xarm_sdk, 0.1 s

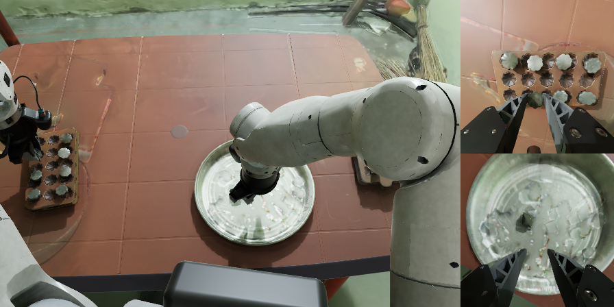R 383 -7 47, 0 0 -100, 75 -66 0, 39. L 415 528 70, 1 0 -100, -94 -33 0, 26. Camera 5 2 856, 51 7 -85, 14 -99 0
right.set_servo_cartesian([383.0, -7.3, 47.2, -179.9, 0.1, 48.5])
right.set_gripper_position(405)
left.set_servo_cartesian([414.7, 528.3, 70.2, -179.7, -0.1, -70.8])
left.set_gripper_position(267)

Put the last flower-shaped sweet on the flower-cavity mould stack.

right.set_servo_cartesian([399.4, 27.6, 45.6, -179.9, 0.1, 36.2])
right.set_gripper_position(412)
left.set_servo_cartesian([416.0, 527.5, 59.4, -179.6, -0.1, -70.7])
left.set_gripper_position(0)
